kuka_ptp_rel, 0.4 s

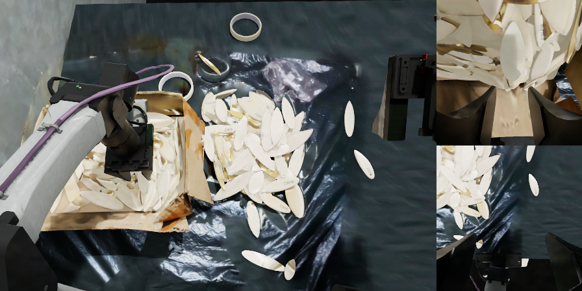R joints -12 85 111 -87 -6 -10, 277 -275 315, 50 0 -87, 0 -100 0, 87. L joints -9 101 74 -63 3 -10, 276 172 79, 0 -5 -100, 1 -100 5, 40. Camera 98 2 699, 36 -1 -93, -2 -100 0

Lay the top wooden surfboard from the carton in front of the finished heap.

L: PTP_REL {A1 -0.24, A2 0.21, A3 -2.71, A4 3.37, A5 -0.04, A6 0.15}
L: GRIP(40.1)
